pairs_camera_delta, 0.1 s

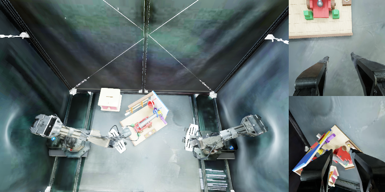R 247 235 1022, -13 2 99, -24 97 -5, 30. L -139 295 1083, 33 20 92, 57 74 -36, 40. Camera 1248, 2 -44 -90

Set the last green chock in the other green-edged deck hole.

done
